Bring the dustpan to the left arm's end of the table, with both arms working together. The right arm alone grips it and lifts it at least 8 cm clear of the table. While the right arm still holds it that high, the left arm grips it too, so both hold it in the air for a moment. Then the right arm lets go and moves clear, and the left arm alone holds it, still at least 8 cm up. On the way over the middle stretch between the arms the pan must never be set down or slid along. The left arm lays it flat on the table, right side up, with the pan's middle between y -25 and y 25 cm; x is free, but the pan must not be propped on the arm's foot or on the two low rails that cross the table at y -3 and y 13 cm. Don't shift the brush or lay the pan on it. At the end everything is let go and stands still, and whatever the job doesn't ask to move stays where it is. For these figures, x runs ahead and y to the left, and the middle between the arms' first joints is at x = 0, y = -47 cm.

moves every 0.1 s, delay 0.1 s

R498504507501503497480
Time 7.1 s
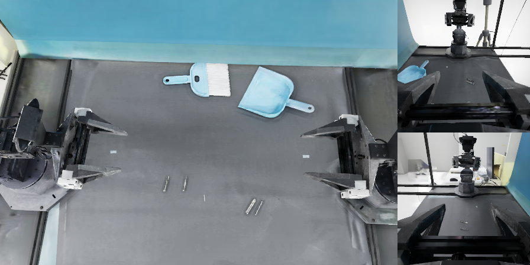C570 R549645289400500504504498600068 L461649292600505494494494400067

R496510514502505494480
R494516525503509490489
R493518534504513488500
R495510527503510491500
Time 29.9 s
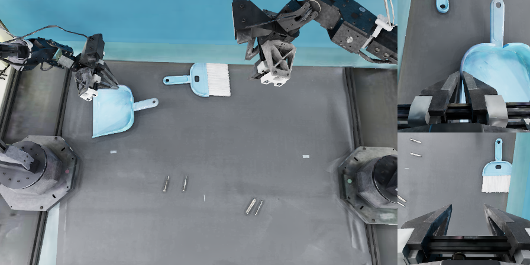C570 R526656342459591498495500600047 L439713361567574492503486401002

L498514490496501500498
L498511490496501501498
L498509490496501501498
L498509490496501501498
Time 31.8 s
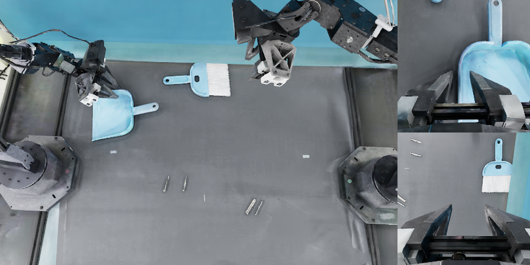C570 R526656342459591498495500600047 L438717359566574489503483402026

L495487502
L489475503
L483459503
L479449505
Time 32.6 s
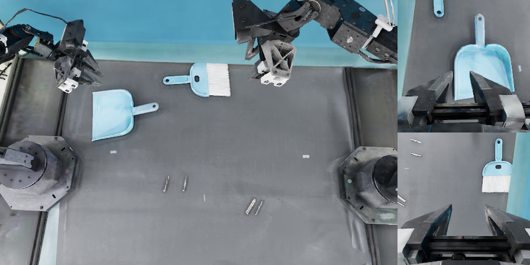C570 R526656342459591498495500600047 L431696359566574488502482402026

L498495505
L498496506
L498497507
L498497506
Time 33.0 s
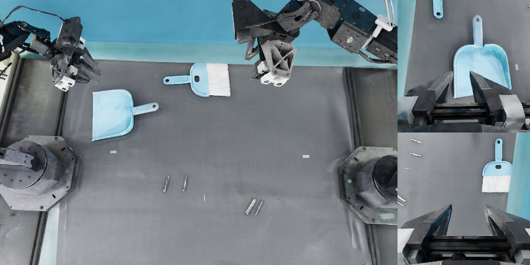C570 R526656342459591498495500600047 L430694359566574488501483402026

L499497505
L500498503
L500499502
hold
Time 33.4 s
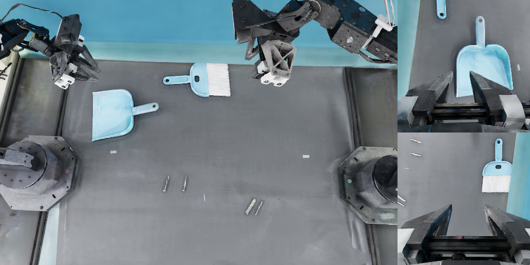C570 R526656342459591498495500600047 L430694360566574489502483401026

hold
hold
hold
hold
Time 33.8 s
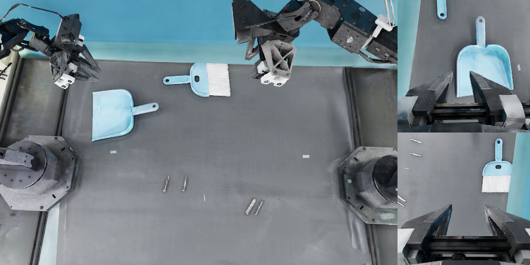C570 R526656342459591498495500600047 L430694360566574489502483401026

hold
hold
hold
hold
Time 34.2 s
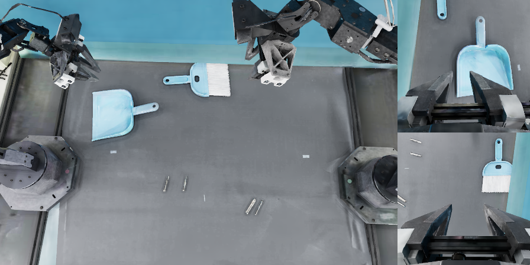C570 R526656342459591498495500600047 L430694360566574489502483401026

hold
hold
hold
hold
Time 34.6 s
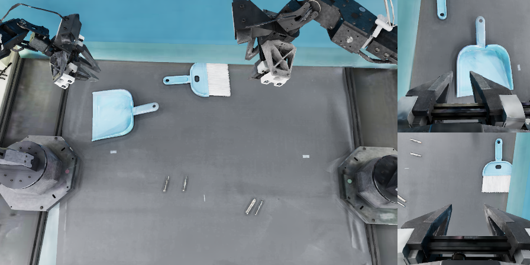C570 R526656342459591498495500600047 L430694360566574489502483401026

done
